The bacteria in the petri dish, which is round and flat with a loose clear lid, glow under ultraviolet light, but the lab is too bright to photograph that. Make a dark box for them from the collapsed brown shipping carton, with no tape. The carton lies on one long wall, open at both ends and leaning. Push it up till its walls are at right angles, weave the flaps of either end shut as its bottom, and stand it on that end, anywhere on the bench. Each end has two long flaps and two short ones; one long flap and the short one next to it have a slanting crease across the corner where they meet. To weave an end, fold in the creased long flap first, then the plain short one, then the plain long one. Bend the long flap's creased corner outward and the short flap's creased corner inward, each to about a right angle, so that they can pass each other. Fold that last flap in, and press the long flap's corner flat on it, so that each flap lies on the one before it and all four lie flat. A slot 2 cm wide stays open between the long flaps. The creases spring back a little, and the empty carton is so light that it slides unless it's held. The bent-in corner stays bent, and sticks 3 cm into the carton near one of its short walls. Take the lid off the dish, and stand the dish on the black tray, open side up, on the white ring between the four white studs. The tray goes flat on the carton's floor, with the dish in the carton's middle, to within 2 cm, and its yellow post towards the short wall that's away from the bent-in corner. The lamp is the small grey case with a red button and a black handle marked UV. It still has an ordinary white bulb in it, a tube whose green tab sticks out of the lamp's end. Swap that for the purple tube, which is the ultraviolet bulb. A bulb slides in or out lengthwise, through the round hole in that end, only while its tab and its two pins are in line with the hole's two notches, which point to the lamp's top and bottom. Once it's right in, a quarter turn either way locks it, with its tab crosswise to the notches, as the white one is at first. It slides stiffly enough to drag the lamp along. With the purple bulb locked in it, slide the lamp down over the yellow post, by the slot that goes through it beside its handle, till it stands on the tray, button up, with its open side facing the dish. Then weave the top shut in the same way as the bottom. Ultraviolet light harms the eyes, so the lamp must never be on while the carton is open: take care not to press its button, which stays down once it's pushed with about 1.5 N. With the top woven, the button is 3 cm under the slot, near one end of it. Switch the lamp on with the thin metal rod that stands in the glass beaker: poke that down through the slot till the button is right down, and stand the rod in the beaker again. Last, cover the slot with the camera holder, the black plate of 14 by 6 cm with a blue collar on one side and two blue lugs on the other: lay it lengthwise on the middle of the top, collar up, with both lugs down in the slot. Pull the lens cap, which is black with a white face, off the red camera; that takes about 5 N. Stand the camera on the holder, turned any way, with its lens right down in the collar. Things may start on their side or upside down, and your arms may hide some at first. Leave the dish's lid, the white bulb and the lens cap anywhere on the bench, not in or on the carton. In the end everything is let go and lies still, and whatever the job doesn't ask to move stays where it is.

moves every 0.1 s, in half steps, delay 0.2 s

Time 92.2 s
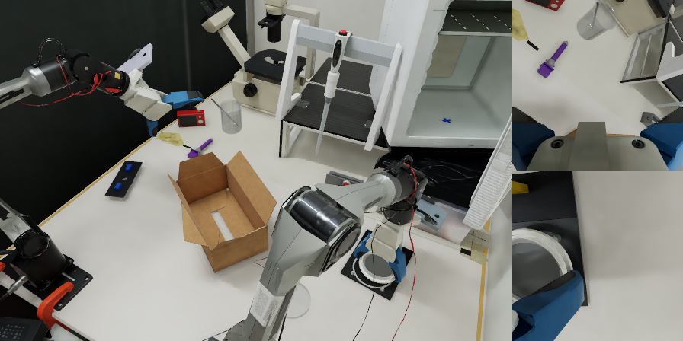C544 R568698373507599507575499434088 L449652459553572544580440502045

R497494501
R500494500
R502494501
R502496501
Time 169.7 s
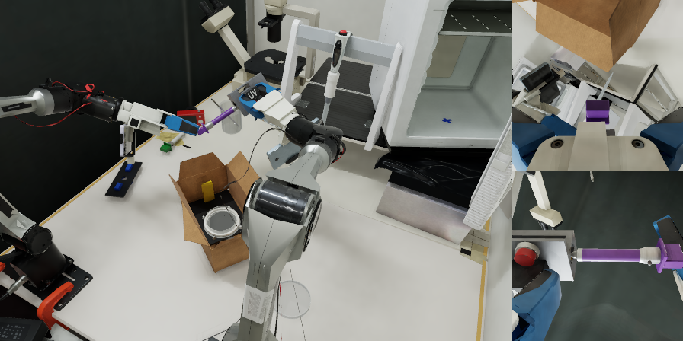C544 R493630457453519586420533450033 L464650442591542497477555581024

R465502484499488504490 L511484532498492495490
R463502484499488504490 L513482533498492495490
R460502482499486502490 L514480535498490495490
R455502483499486502490 L512480535498490495490
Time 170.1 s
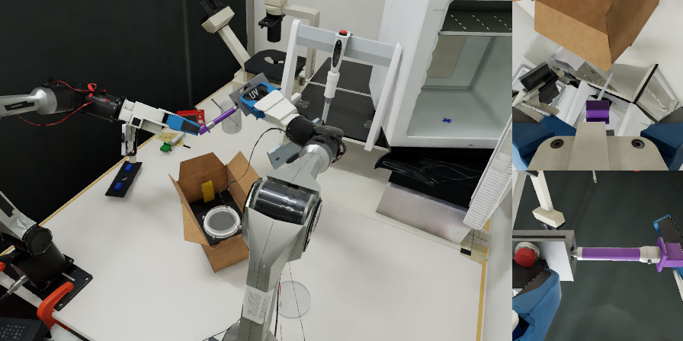C544 R494630457454519587420533451033 L465650443591542497478555581024

R451502481499484504490 L509480533498490495490
R450504481499484504490 L504482534498488495490
R448504480499484504490 L503482531498488495490
R446506479499484504490 L502484533498488495490
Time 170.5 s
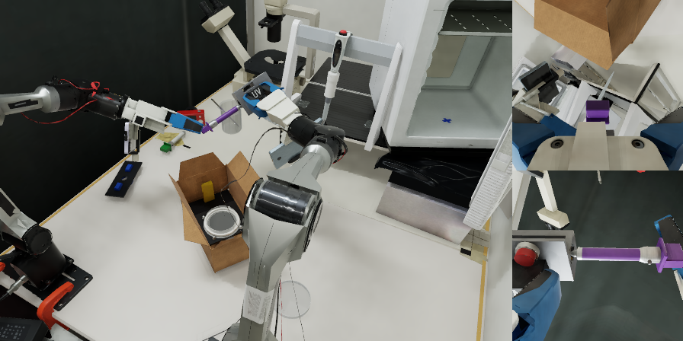C544 R496630458456518588419533452033 L467649444591542496478555581024

R446506479499484504490 L502484533498488495490
R446506479499482504490 L502484533500488496490
R446506479499482504490 L503484531500488496490
R446506479497484503490 L503484531498488495490
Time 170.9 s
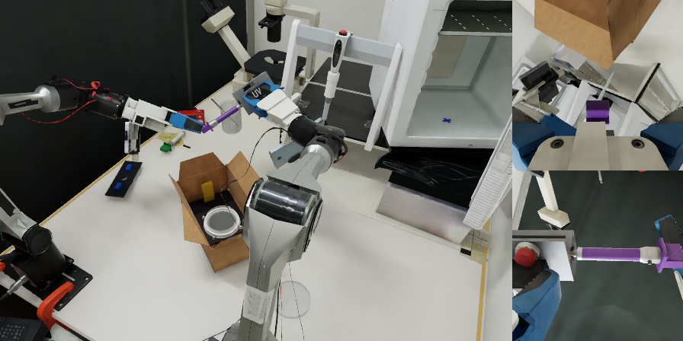C544 R496630458456518588419533452033 L467649444591541496478555581024

R446506479499482504490 L502484533500488496490
R446506479499482504490 L500484532500488496490
R446506479497482503490 L500484532500488496490
R446506479497482503490 L500484532500488496490
R446506479499484504490 L500484532500488496490
R446506479499484504490 L499484540500490496490
R446506479497482503490 L497484546502492494490
R444508478497482503490 L498484544502492494490
R442508478497482503490 L498484540500490494490
R442508478497482503490 L496484537500488494490
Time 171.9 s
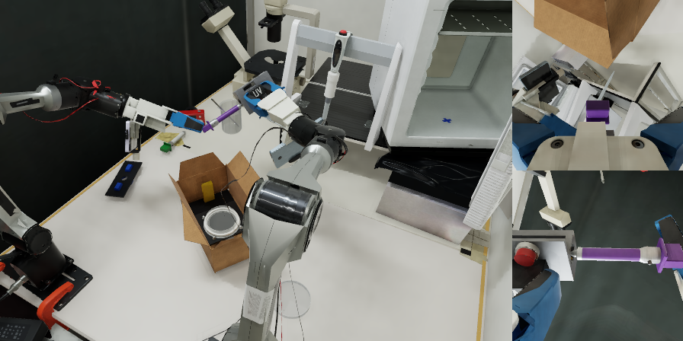C544 R496630458456518588419534453033 L467649445591541495479555581024

R442508478497482503490 L497484535500488496490
R442508478497482503490 L504482540500488496490
R442508478497482503490 L507480543500488496490
R442508478497482503490 L509478542498488495490
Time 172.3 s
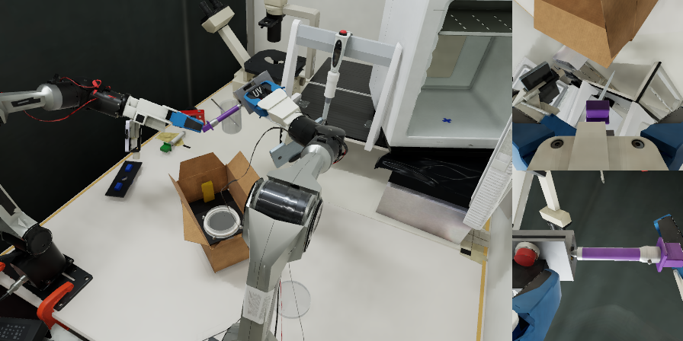C544 R496630458456518588418534453033 L467649445591541495480554582024

R440508477497480503490 L513476544498486493490
R438508476497480503490 L514474546498486493490
R435506475497480503490 L515474549498486493490
R433508474496478505490 L512474547498484493490
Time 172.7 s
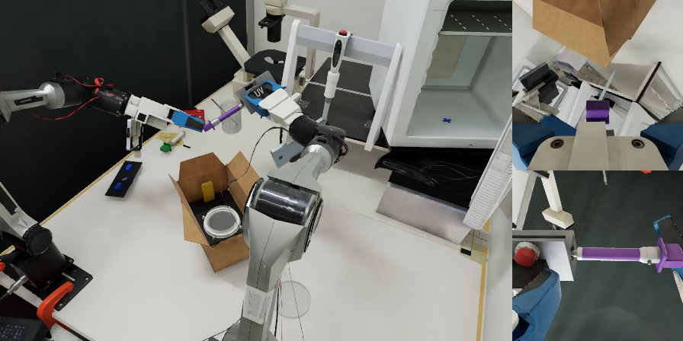C544 R497630458458518589418534454033 L468649446591542494481554582024

R428508475496478505490 L506474545498484493490
R425508473496476505490 L504474545498484493490
R425508473496476505490 L504474545500484494490
R425508473496476505490 L504476545500484494490
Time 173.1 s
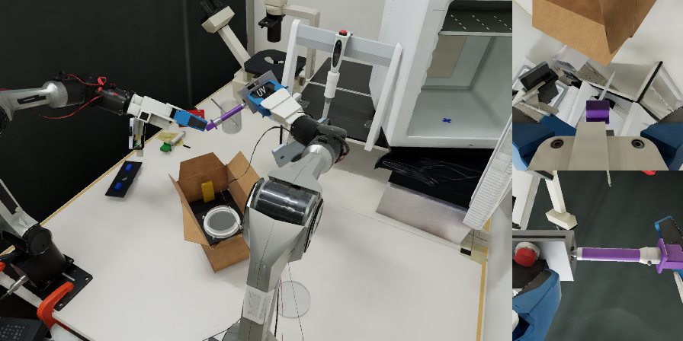C544 R499630459459518589418534455033 L469649446591542493481555582024

R425510471496476505490 L502476544500484494490
R425510471496476505490 L502476544500484494490
R425510473496476505490 L502476544500484494490
R425510473496476505490 L502476544500484494490
R425510471496476505490 L502476544500484494490
R423510471496476505490 L502476544500484494490
R425510473496476505490 L502476544500484494490
R425510473496476505490 L502476544500484494490
R425510471496476505490 L500500500500500500490
R425510471496476505490
R423510472496476505490 L500496504
R425506473498476506490 L502494505
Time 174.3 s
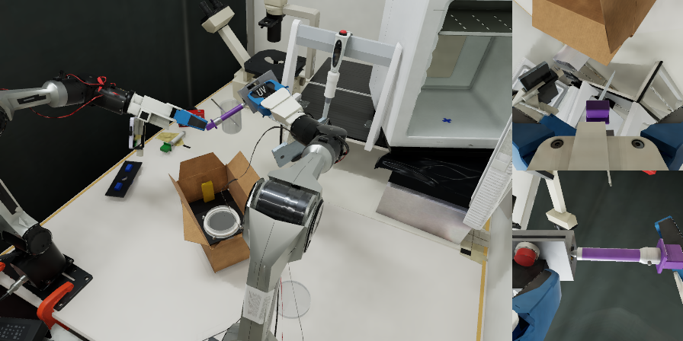C544 R499630459459518589418534455033 L469649446590542493481554582024

R425506473498476506490 L502494505
R425506473498476506490 L502492505
R425504473498476506490 L487494495497494497490
R425504473498476506490 L473494485497492497490
R428504475498478506490 L461496479495490496490
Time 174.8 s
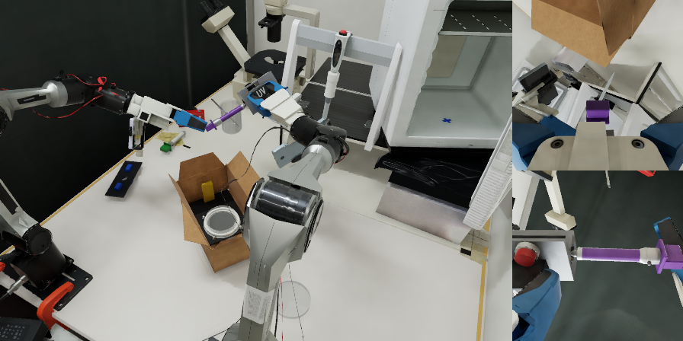C544 R498630459458518589418534454033 L469650446590543493481554582024

R440504479499482504490 L458498475495488496490
R451504481499486504490 L472498483497492497490
R466502487499490502490 L476498484497492497490
R476502489499492502490 L476498484497492497490
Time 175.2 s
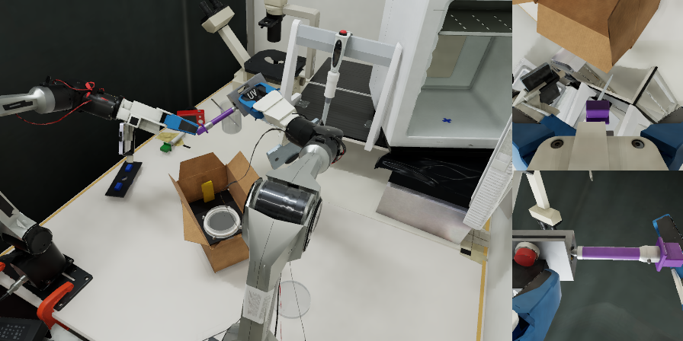C544 R492630457452518586421533449033 L463650442590543496477556580024

R479500492 L473498481497492497490
R489502496 L480498484
L483500487
R504502500 L485500488
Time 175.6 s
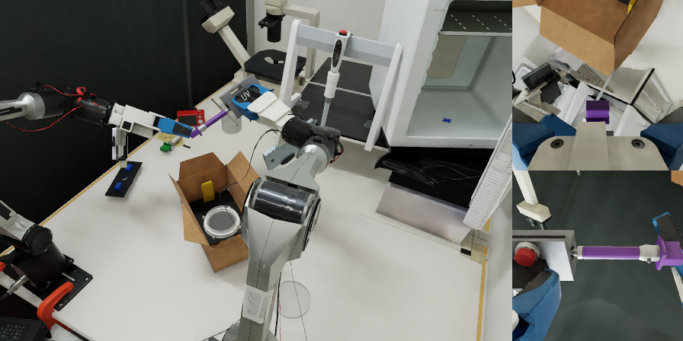C544 R488630455448518584423532445033 L460650440591542499474556579024

R508500501 L484500485496496499490
R509500504 L482500485
R513500505 L480500484
R517500506499506497490 L482500486496496499490
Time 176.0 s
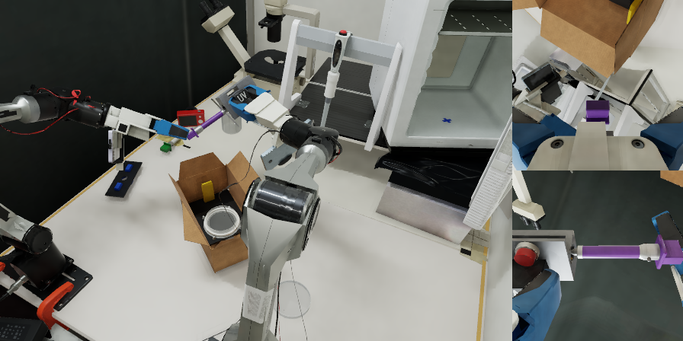C544 R486631454446517582424531443033 L458650438591542501473557578024

R521502508499508497490 L486500486
R535498514501512498490 L492506476
R549496519501516498490 L495508474496506499490
R547496518501516498490 L496510473496506500490
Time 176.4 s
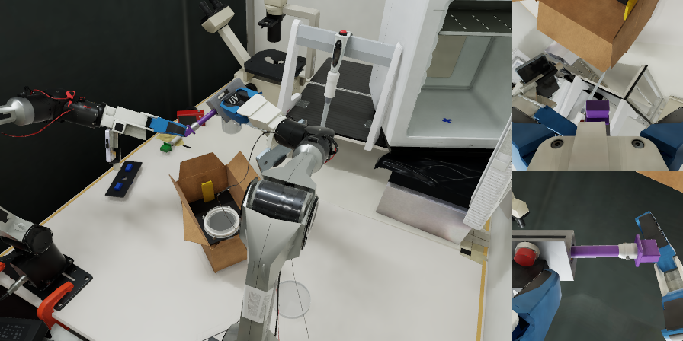C544 R481631452441518579427531439033 L456649440591541505470557577024

R545494517501516498490 L495510474497508501490
R537496514501512498490 L495508479497506501490
R528496511502510501490 L496504483
R510496506 L500504483
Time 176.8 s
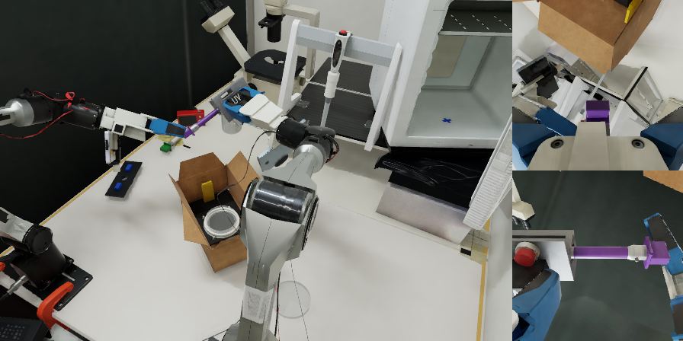C544 R484631453444519581425531441033 L456649439591541505470558576024

R493494502 L503502482500506500490
R484496498 L505502482500506500490
R482498495 L504502484
R484500496 L504500491
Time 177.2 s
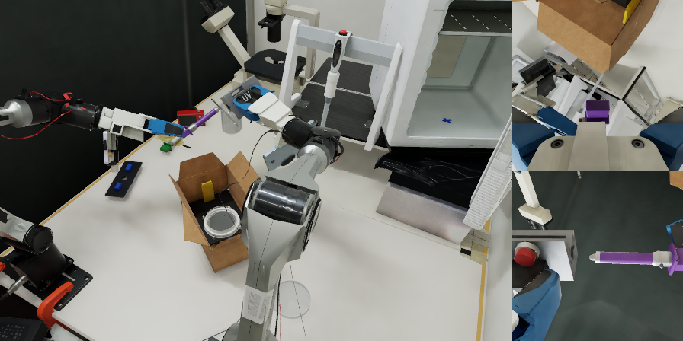C544 R489631455449518584422531446033 L455649439591541505469558575024

R489500496 L503500493
R493500497 L501500496
R494500498
R498500499
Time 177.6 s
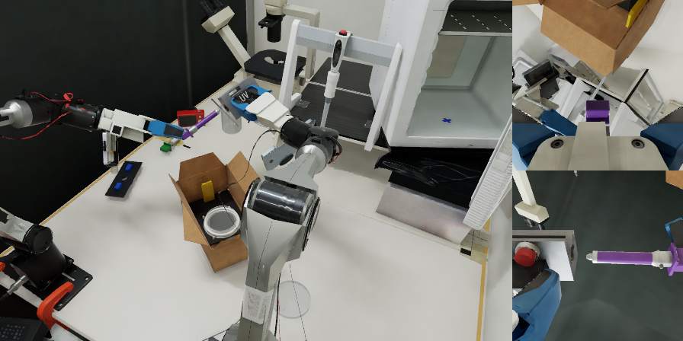C544 R487631455448518583423532445033 L455650438591541504471559575024

hold
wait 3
L505504504502502501490
L509506505506502502490
L510506508506502502490
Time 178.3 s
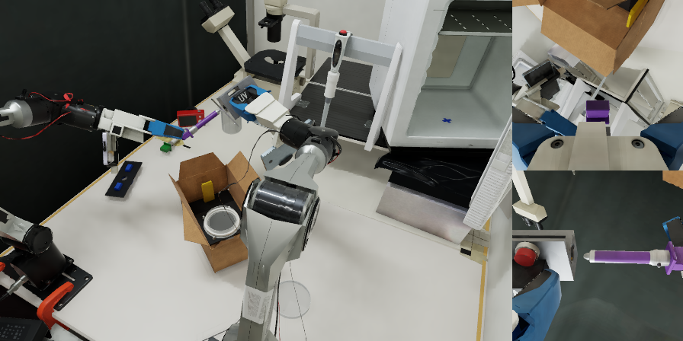C544 R487631455447518583423532444033 L455649438591541504471558576024

L510504513
L511502521
L508502523
L505504521
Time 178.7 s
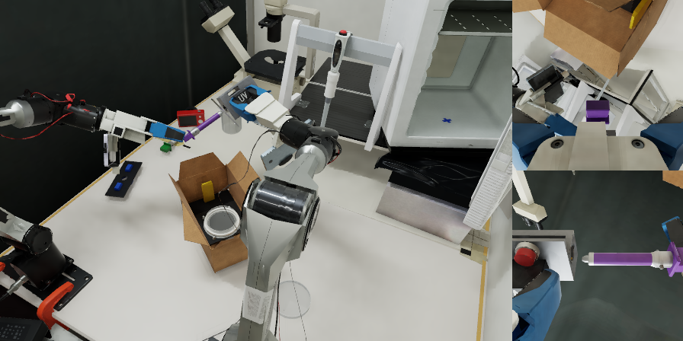C544 R487631455447518583423532444033 L456650436591541502473556578024

L501504520
L501504520
L501504520
L501504520
L501502515
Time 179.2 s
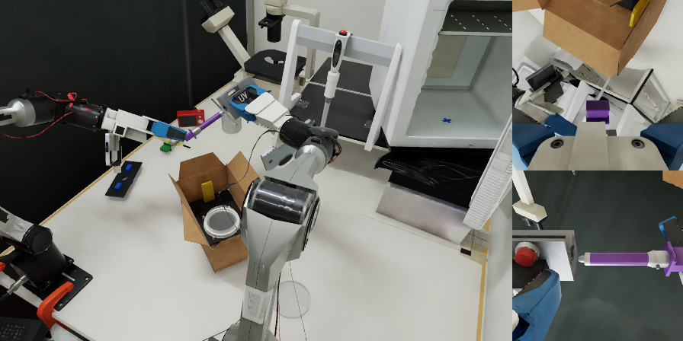C544 R487631455447518583423532444033 L457649437591541502473556578024

L500502511
L500500504
hold
hold
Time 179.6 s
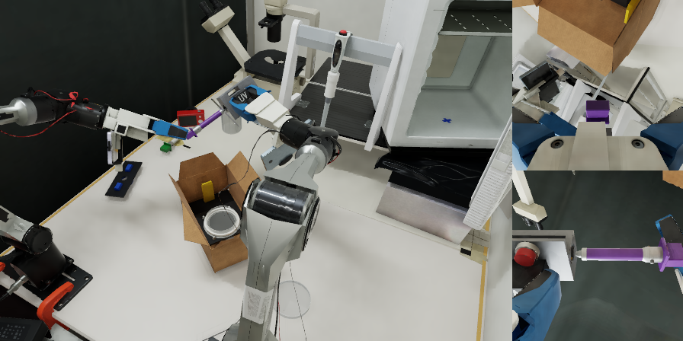C544 R487631455447518583423532444033 L457650439591542503472555578024

hold
L499498502
L499498504
L500498504
L502498505
L505500504
L505500504
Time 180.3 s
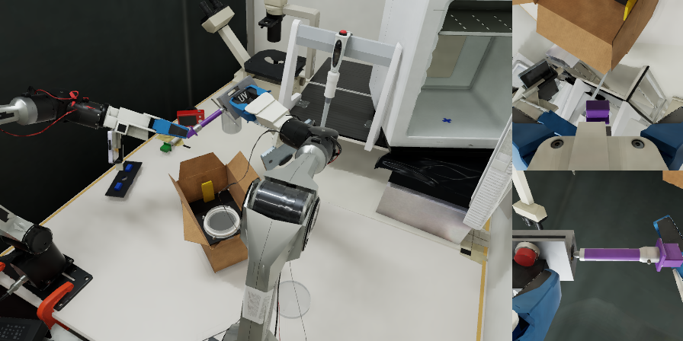C544 R487631455447518583423532444033 L457649440591542504471555578024

L506500502
L505498504
L505498504
L505498504
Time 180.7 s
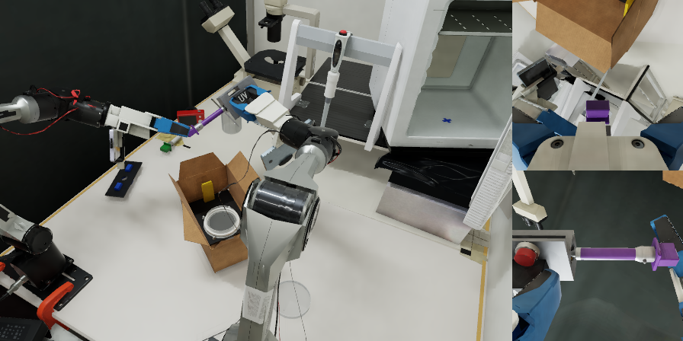C544 R487631455447518583423532444033 L458649440591541503472556578024

L505500504
L507500505
L507498503
L510498502
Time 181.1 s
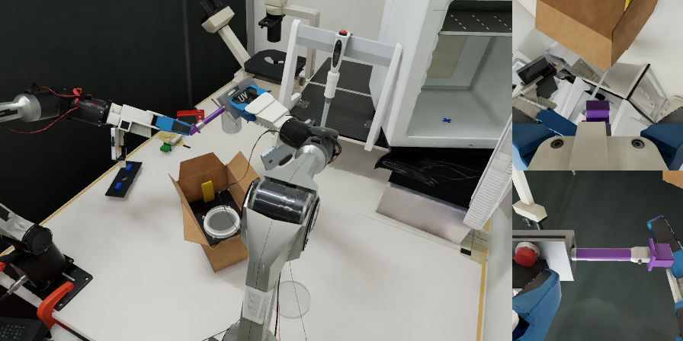C544 R487631455447518583423532444033 L459649441591541503472556578024

L506498500
hold
hold
hold
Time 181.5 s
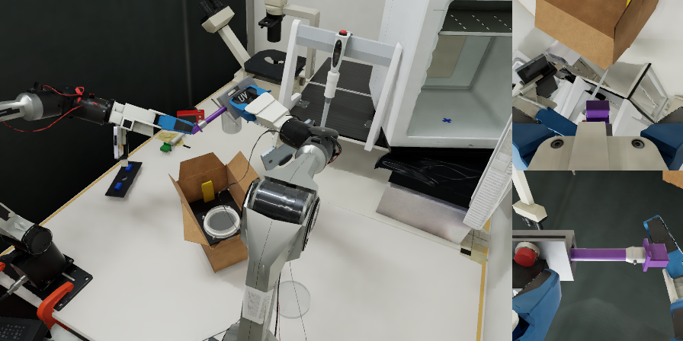C544 R487631455447518583423532444033 L460648442591541503472556578024

L510498506
L520494514
L536486524
L545480532
L552476537
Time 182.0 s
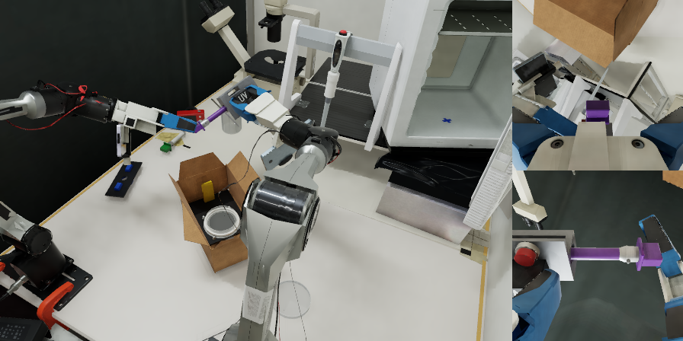C544 R487631455447518583423532444033 L463647443591542503472556578024

L550476537
L535484526
L526488521504498501490
L524490520507496503490
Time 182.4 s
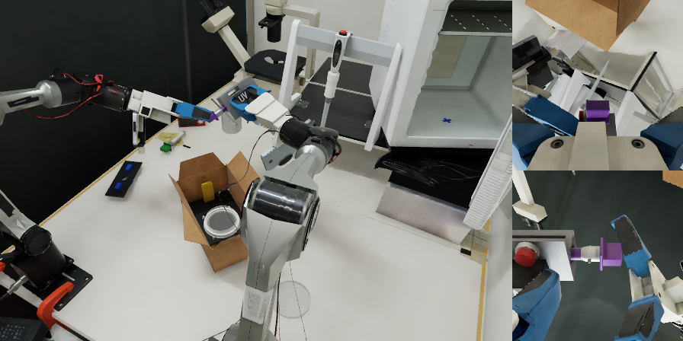C544 R487631455447518583423532444033 L471644449591542503472556578024

L518492515507496503490
L517492513501500498490
R496500499 L515490510493504495490
R493500497 L513490509493504495490
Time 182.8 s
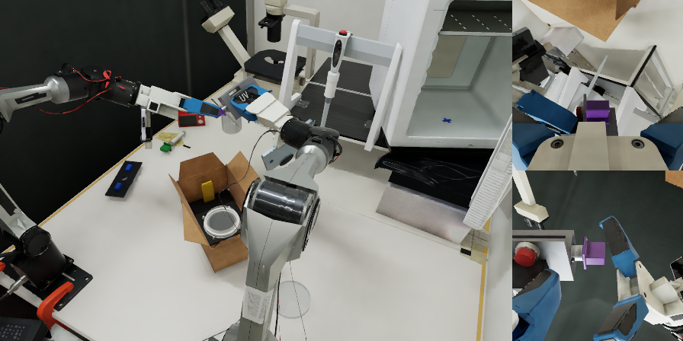C544 R488631455448518584423532445033 L475643451590543505470553579024

R491500496 L511488511493502495490
R491500496 L509488510493500495490
R491500496 L509488510493500495490
R489500496 L511488511499498497490
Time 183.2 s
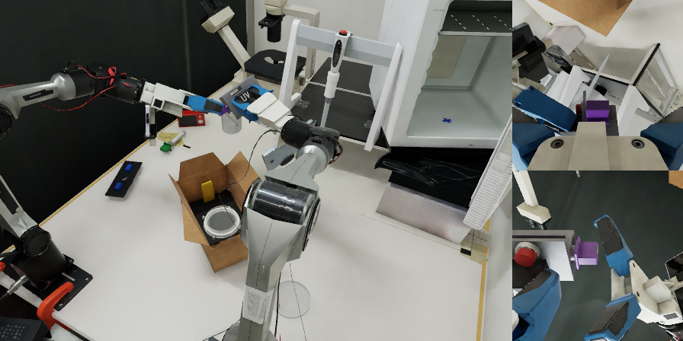C544 R488631455449518584422532446033 L477642453591542502472555579024

R487500495 L512488513503496499490
R489500496 L509490510
R489502496 L508492507
R487502495 L506492507
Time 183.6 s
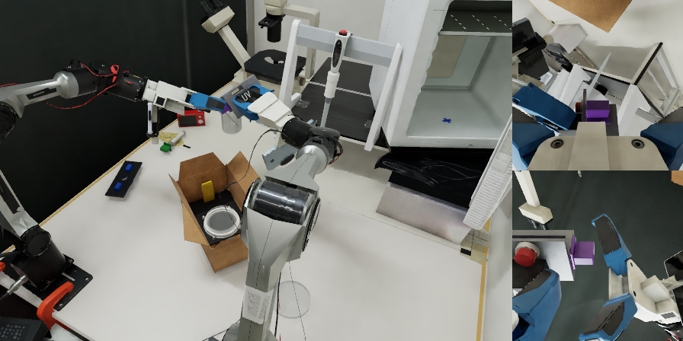C544 R489631455449518584421531446033 L479642454591542502473556578024

R487502495 L504492506
R487502495 L504492506
R487500495 L504492506
R489500496 L504492506
R489502496 L504492506
R489500496 L502492505
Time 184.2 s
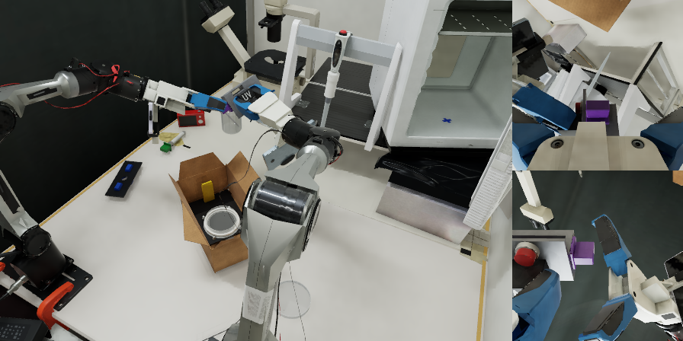C544 R489631456450518585421531447033 L479642454591542502472556578024

R489500496 L502492505
R489500496 L502494505
R489500496 L502494505
R489500496 L500494504
R489500496 L500494504
R489500496 L501494503
R491500496 L501496503
R491500496 L501496503
R491500496 L501496503
R491500496 L501496503
R491500496 L501496503
R489500496 L501496503
R491500496 L501496503
R488500498493498495490 L500496504512494507490
R487498499487502491490 L500496506526488516490
R485496499483504489490 L495498507531484520490
R482494497483504489490 L490496505533484521490
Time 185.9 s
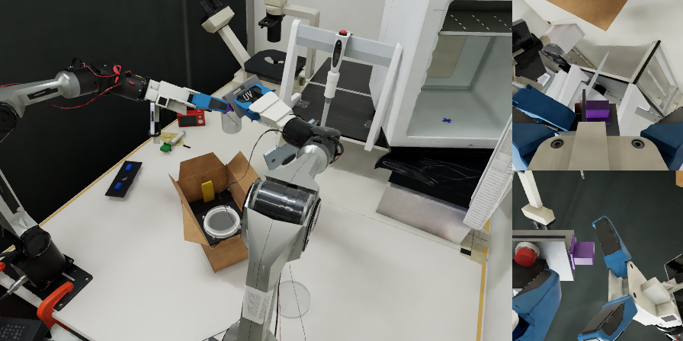C544 R490631456451520585421532447033 L480642454590544505470552580024

R482496497485502490490 L488498504531484520490
R483498500485502490490 L485500505529484520490
R485498501485504490490 L485502505531484520490
R485496501485504488490 L485500505531484520490
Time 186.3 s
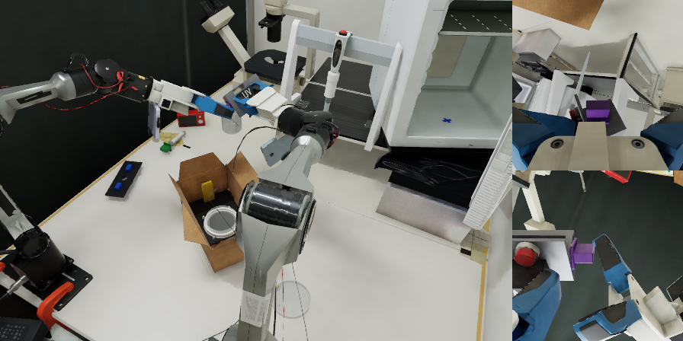C544 R490630456455530584421531447033 L480642454583553520459533585024

R487492501485506488490 L485500505533484521490
R490488503487506489490 L487498506535486520490
R492486503487506489490 L488496508537486521490
R495484507489508489490 L487494510539486521490
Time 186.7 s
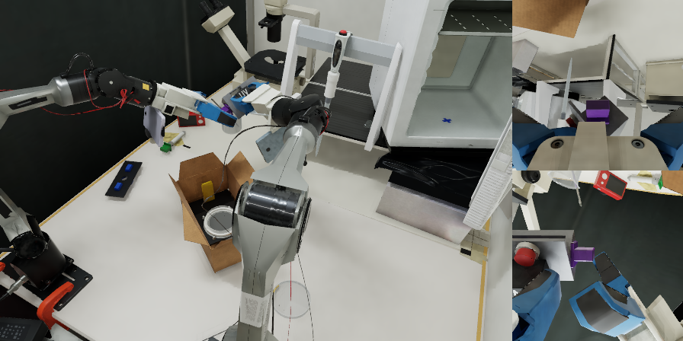C544 R488631457459541581422530445033 L479643453574558534449514585024

R495482509489508489490 L487494512541484522490
R494486510488508491490 L483498515542484525490
R495488513487510491490 L482500519541484527490
R499492515486510492490 L483502521542484529490
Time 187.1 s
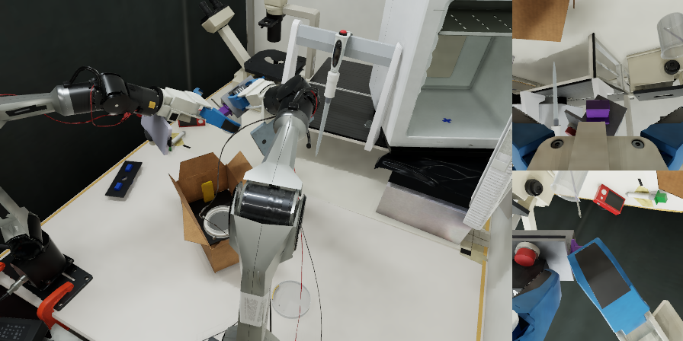C544 R486630456465551578423532445033 L478643453564558550442494581024

R501494515486512492490 L482504523543484532490
R502492518488512493490 L482500525544484530490
R502488518496508499490 L481496527536488524490
R504484519504506501490 L483492528526492516490
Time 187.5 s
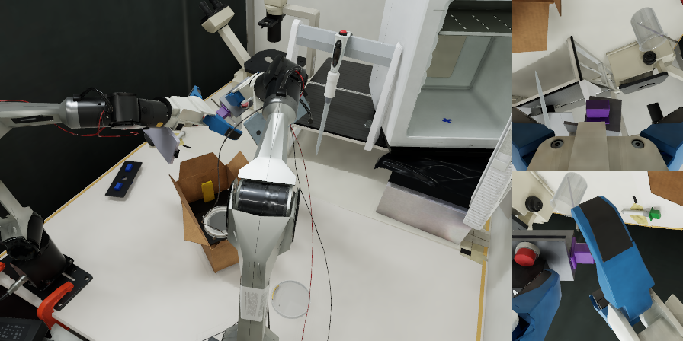C544 R485630456472563573424532444033 L478643452553555564438473574024

R503482520507504505490 L482490530519496512525
R502482522509504505490 L481490531517498511525
R508480524510506506490 L480490531515496510515
R513482522508508507490 L479488533515496510500
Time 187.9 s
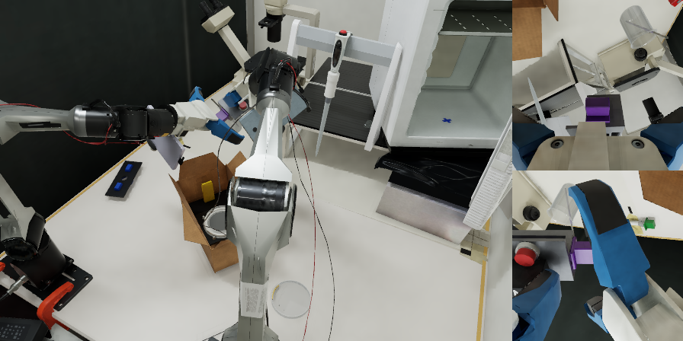C544 R484631456474566570425532442033 L478644451549553569438465570039

R512488518506506507490 L480490529512496509500
R512494513503506503490 L482492523509496505500
R512496509 L477486500505496504500
R511496504 L473478477
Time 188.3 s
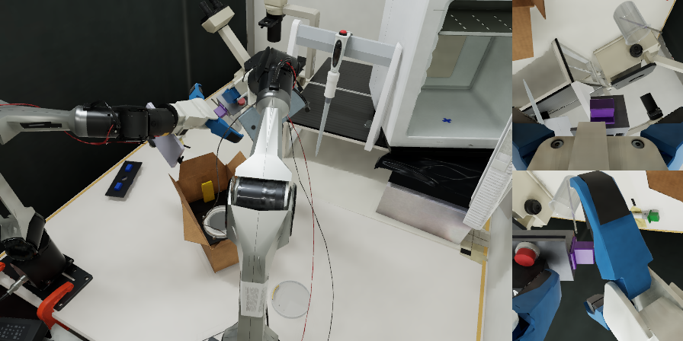C544 R483629457473564572423531444033 L478643453547551572439460569047

R511494504 L475482475
R514488508504504500490 L477482465
R521484512506506500490 L478486462495500496500
R521484512507506498490 L479486460493500495500
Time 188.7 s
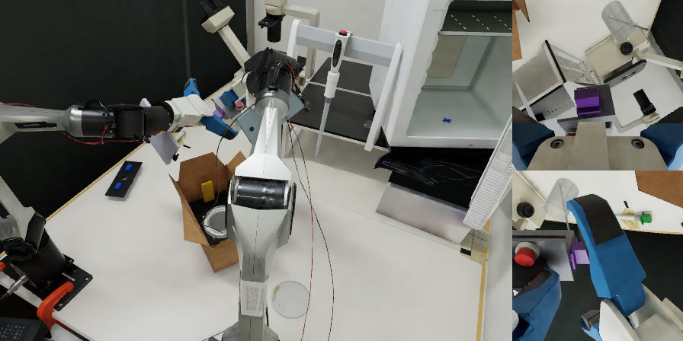C544 R482631456472566570424529442033 L474640453545549574440455566047

R519486512507506498490 L480492462493498497500
R515484510506504500490 L480504469491498501500
R512486509504504500490 L478510472491496501500
R509490504 L480508473492496499500
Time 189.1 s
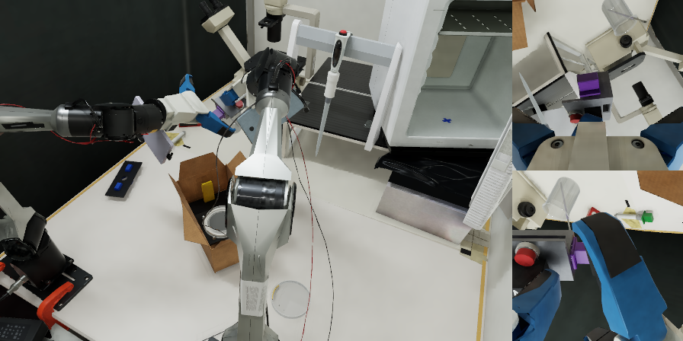C544 R482631457472565571424529443033 L473635449547547574440455566047

R503494503 L481508471490496498500
L481510471489498500500
L483512476491498501500
L486516480489498500500
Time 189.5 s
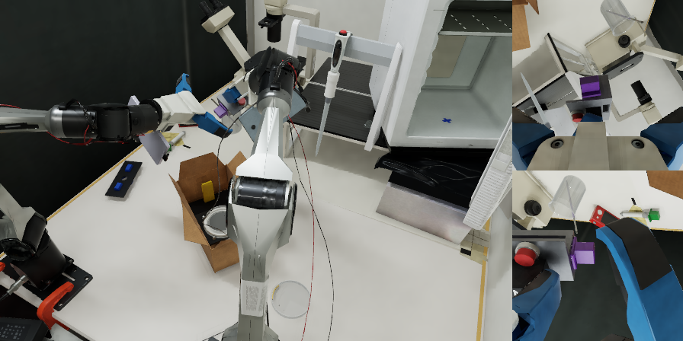C544 R484629458473564572423530444033 L472633447547547575440455566047

L489518483490498498500
L491518484490498498500
L491518484490496498500
L491520486491496501500
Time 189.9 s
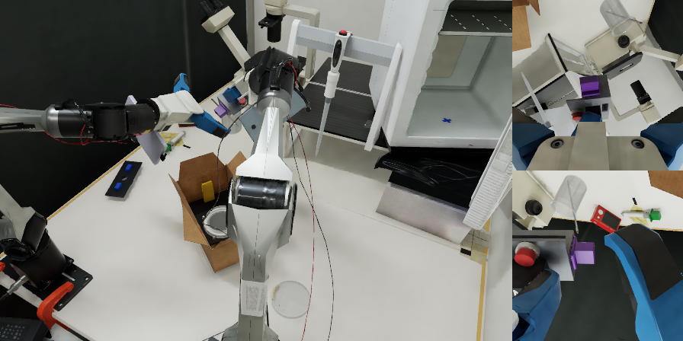C544 R484629458473564572423530444033 L471633446547547575440455566047

L492518488491498501500
L492514493494498500500
L498508495
L499504497
